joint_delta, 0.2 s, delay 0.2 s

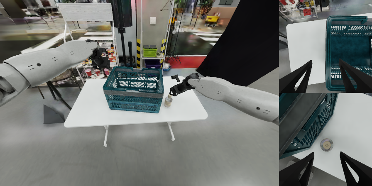R joints -71 -53 83 91 -93 -51 -18, 707 -210 191, 45 23 -86, 46 -89 0, 65. L joints 95 47 -98 -71 123 54 -33, 814 316 334, 47 -4 -88, -8 -100 0, 68. Torso joints -310. Base. Camera 157 58 715, 72 0 -70, 0 -100 0

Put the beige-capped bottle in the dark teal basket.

R477507564479495532513499 L500500500500500500500499
